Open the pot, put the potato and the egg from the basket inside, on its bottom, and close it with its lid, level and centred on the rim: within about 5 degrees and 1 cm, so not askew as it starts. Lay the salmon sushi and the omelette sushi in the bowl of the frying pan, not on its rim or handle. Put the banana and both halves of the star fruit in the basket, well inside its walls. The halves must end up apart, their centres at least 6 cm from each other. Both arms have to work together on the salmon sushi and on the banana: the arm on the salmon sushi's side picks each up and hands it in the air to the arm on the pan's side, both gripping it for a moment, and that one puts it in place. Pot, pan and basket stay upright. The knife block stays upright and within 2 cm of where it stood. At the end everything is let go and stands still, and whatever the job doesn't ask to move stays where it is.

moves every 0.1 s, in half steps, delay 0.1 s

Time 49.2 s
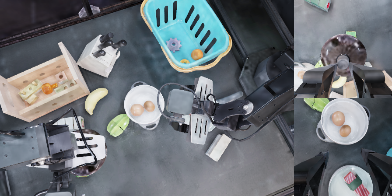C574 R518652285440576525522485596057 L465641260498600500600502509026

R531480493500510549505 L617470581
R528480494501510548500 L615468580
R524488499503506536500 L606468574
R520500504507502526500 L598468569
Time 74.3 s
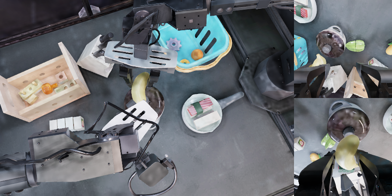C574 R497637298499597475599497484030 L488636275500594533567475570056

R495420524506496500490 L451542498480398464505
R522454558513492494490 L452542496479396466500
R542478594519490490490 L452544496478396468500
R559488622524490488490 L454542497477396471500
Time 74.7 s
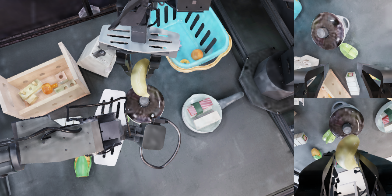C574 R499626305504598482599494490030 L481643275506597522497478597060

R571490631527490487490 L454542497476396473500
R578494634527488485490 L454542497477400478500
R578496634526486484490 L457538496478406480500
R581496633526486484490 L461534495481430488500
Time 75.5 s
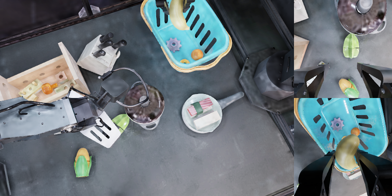C574 R521628346522597510597478503030 L472652276512599511425502566060

R542608540505500498490 L493504495
R536630529 L491506496
R537636526 L491506496
R535630525 L491504496
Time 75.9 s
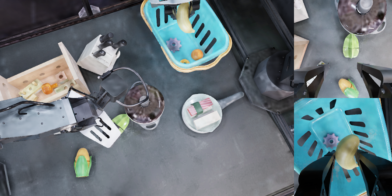C574 R528650354523596514597476504030 L472652276512599511424502565060

R531620521 L491506496
R533596515501502496490 L491506496
R534578511500504494490 L491506496
R519540507499504497490 L491506496
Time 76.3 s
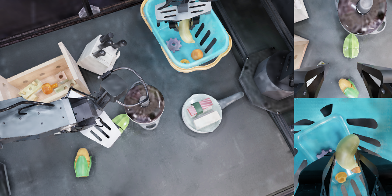C574 R532666356523596514597476504030 L472652276512599511424502565060

R504510506502502501490 L491506496
R501498503502502501514 L491504494
R501500503502502501510 L494502498
R502500501500502500507 L496502499
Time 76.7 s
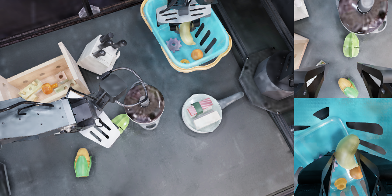C574 R533669357524596514597476504036 L471652275512599510423502564060

hold
hold
hold
hold
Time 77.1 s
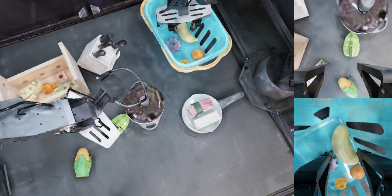C574 R533669357524596514597476504040 L471652275512599510423502564060

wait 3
L510512497
L521522495
L533546494
L544562492
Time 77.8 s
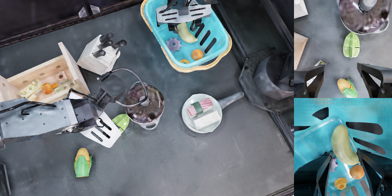C574 R533669357524596514597476503040 L472655275511599510422503563060

L541564495
L532562502
L516556502
L506554500499502502500
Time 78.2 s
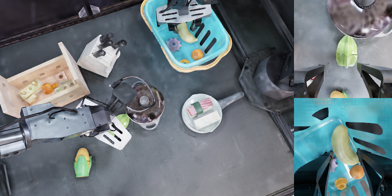C574 R533669357524596514597476503040 L477665275511599510422503563060

L503532499499502502500
L506514500500502500500
R496480499 L506504500500502500460
R491458496 L504504500500502500460
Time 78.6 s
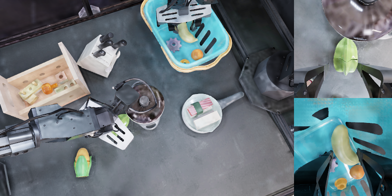C574 R533668357524596514597475503040 L478669275512599510423503563054

R475418482500500506500 L503504499500502500460
R462392472497498512500 L503504497500502500460
R446386442491496529500 L504504500500502500460
R436388417484494541500 L504504500500502500460
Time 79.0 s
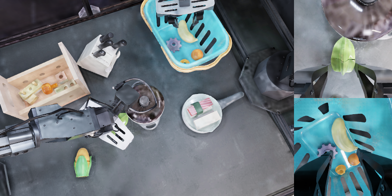C574 R531655354521597512598479501040 L478669275512599510423503563047

R427400398479494554506 L497488492
R423408385473494562506 L487474484
R422416381472494566507 L481438482
R428422379472494566500 L485410479
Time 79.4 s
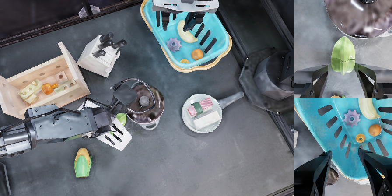C574 R519638337488599499599512503046 L476667274511599510422503563047

R428426377472494566506 L498394495507514488490
R429426375470494565500 L514388514512524475490
R432430383471494562505 L533390547524540456490
R437436393475496557500 L543398577532548442490
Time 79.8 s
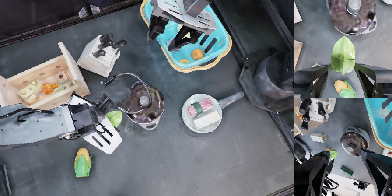C574 R507625317450585482586551499053 L475649274521597513430506571047

R454456415481496542500 L540410589539546440490
R471470433486496529500 L540418585540540443490
R482486465492498516500 L534434565534530453490
R487494484497498507500 L529446552528522462490
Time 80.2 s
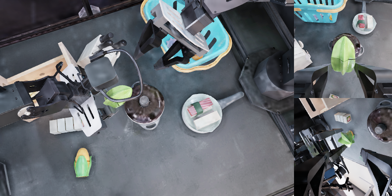C574 R500616304431567473571570493055 L481634288557579522457506590047

R491500494 L516466534519512473490
R494504493 L506476524512506481490
R494504493 L506488511506502490490
R494504493 L510494506
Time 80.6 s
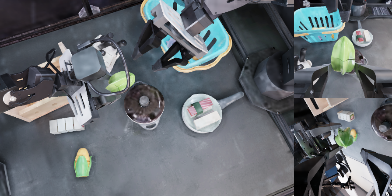C574 R499615303430566473570571492055 L483628294570567525466500594047

R493504495 L510496502
R493504495 L508498501
R494504493 L506498502
R494504493 L506500500
R493504495 L508498501
R495504496 L506500500
R494504493 L506498500
R494504493 L506498502
R494504493 L506498500
R493504495 L506498500
R493504495 L506500500
R494506493 L506500500
R494502493 L506498500
R494504493 L508498501
R494506493 L506500500
R494504493 L506498500
R493504495 L506498500
R495504496 L506498500
R494504493 L506500500
R494504493 L506500500
R494504493 L506500500
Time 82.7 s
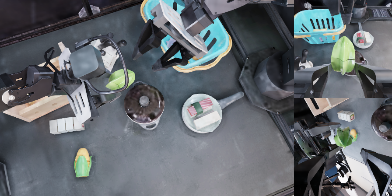C574 R499615303430566473570571492055 L483627294570566526465500594047

R494504493 L506498500
R495504496 L506500500
R494504493 L504500500
R493506495 L504500500
R482516491 L504500500
R466528489 L505500498
R451540483504496500500 L504500500
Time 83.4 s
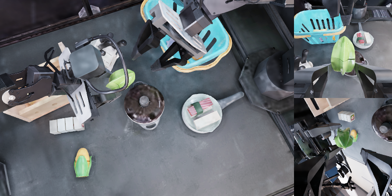C574 R498616303430566473570571492055 L483627294571566526465500594047

R442544479506496502500 L504500500
R442532477505494504500 L504500500
R448522479505494504500 L504500500
R465512484 L505502498
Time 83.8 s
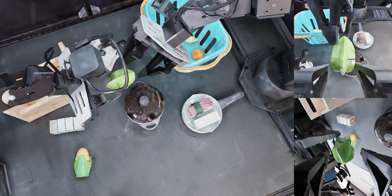C574 R490624301430566473570571494055 L483627294571566526465500594047

R484510492502498501500 L504500500
R490504494502498501460 L505500498
R492502493502498501460 L504500500
R491502494501498503460 L504500500
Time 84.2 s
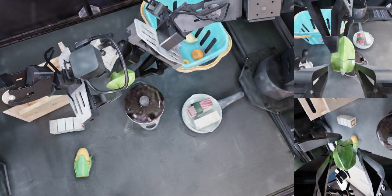C574 R488625301430567474570571495034 L483627294571566526465500594047

R492500493499498502474 L504500500
R491500490499498502476 L504500500
R492502493499498502477 L504502500
R492502493500498500477 L504500500
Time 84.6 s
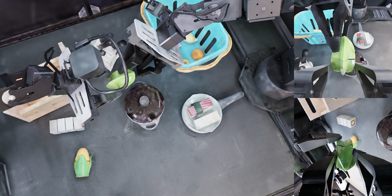C574 R488625301430567474570571495025 L483627294571566526465500594047

R492500493 L504500501
R492502493 L505502498
R492500493 L504500500
R491498490 L505500498
R500492496 L504500500
R509484499
R520474504 L504502500
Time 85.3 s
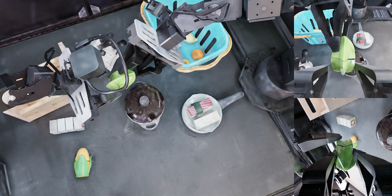C574 R489625301431567473570571495025 L484627294571566526465501594047

R527470508
R528476511
R528488511500500500490
R513492505 L501502503
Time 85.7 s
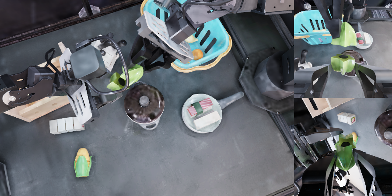C574 R494619302430566473570572495025 L484627294571566526465501594047

R500498500
R495504496 L501496503
R495502496 L501498503
R496502494
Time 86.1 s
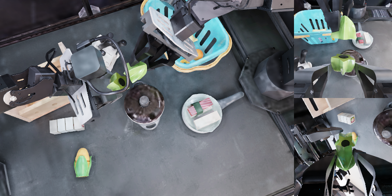C574 R495619303430566473570571494025 L484628294571566526465501594047

R493502495 L501496503
R493502495 L501496503
R493502495 L501496503
R494502493 L501496503
R493502495 L502496501
R494502493 L501496503
R493502495
R495502496
R494502493
R494502493
R493502495
R495502496
R493502495
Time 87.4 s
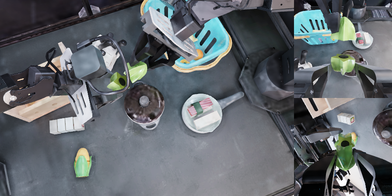C574 R495619303430566474570571494025 L484627294571566526466500594047

R493502495
R494502493
R495502496
R493502495
R493500495
R493502495
R493502495
R494502493
R494500493
R504510510505502493490
R515516527507506488490
R531530557511512477490
R544538584515518467490
R556546604520524461490
